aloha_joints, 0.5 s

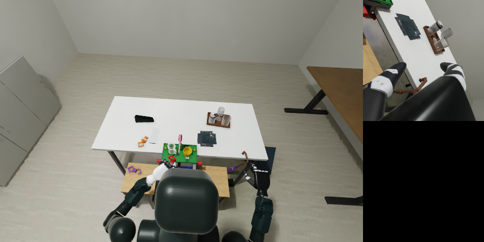R joints 3 -29 -34 -25 -39 -4 14, 393 -379 205, 84 39 -38, 53 -43 73, 50, tips 10 63 189, 26 129 188, 7 87 132, -14 98 127, -34 112 121. L joints -13 26 -24 -25 116 -6 29, 394 77 162, 81 -51 -29, -9 -60 80, 39, tips 10 96 186, 0 140 196, 15 94 146, 37 102 140, 57 114 132. Camera -41 1 1134, 62 4 -78, 10 -99 2
[-0.226, 0.457, -0.421, -0.429, 2.033, -0.098, 0.501, 0.39, 0.010, 0.096, 0.186, 0.000, 0.140, 0.196, 0.015, 0.094, 0.146, 0.037, 0.102, 0.140, 0.057, 0.114, 0.132, 0.049, -0.507, -0.596, -0.439, -0.687, -0.066, 0.236, 0.51, 0.010, 0.063, 0.189, 0.026, 0.129, 0.188, 0.007, 0.087, 0.132, -0.014, 0.098, 0.127, -0.034, 0.112, 0.121]

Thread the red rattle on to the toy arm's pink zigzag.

[-0.418, 0.473, -0.491, -0.380, 2.092, -0.100, 0.591, 0.23, 0.010, 0.096, 0.186, 0.000, 0.141, 0.196, 0.015, 0.094, 0.146, 0.037, 0.102, 0.140, 0.057, 0.114, 0.132, 0.053, -0.509, -0.593, -0.437, -0.690, -0.068, 0.239, 0.55, 0.010, 0.063, 0.189, 0.026, 0.129, 0.188, 0.007, 0.087, 0.132, -0.014, 0.098, 0.127, -0.034, 0.112, 0.121]
